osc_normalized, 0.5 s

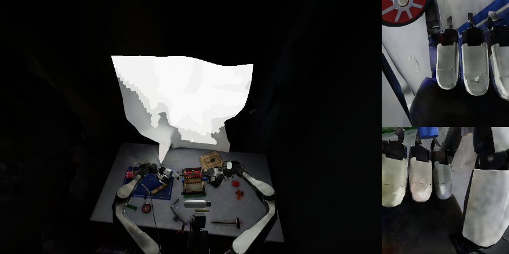R 473 -109 73, 74 52 -43, 50 -1 86, 18, tips 44 94 68, 46 49 74, 26 76 6, 41 75 -7, 54 72 -21. L 457 98 69, 22 -98 3, 26 3 -97, 55, tips 43 -111 70, 44 -30 74, 25 -71 7, 30 -78 -18, 50 -69 -22. Camera -42 23 1209, 64 -3 -77, -3 -100 1

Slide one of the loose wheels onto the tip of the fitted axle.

[0.000, 0.000, 0.000, 0.000, 0.000, 0.000, 1.00, 0.000, 0.000, 0.000, 0.000, 0.000, 0.000, 0.000, 0.000, 0.000, 0.000, 0.000, 0.000, 0.000, 0.000, 0.000, 0.002, -0.060, 0.001, 0.000, 0.000, 0.000, 0.76, 0.000, 0.000, 0.000, 0.000, 0.000, 0.000, 0.000, 0.000, 0.000, 0.000, 0.000, 0.000, 0.000, 0.000, 0.000]
